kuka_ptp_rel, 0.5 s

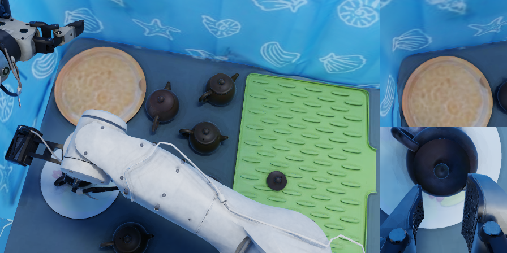R joints -26 -106 11 -58 -38 -12 66, 348 250 107, 4 42 -90, 100 -9 0, 30. L joints 63 -68 -93 -116 59 3 -73, 547 285 335, 85 -15 -50, -15 -99 5, 120. Camera 214 -18 920, 29 5 -95, 17 -98 0

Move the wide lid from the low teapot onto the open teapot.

R: PTP_REL {A1 -0.11, A2 -0.91, A3 -0.30, A4 1.62, A5 -0.26, A6 -0.35, A7 -0.80}
R: GRIP(28.6)
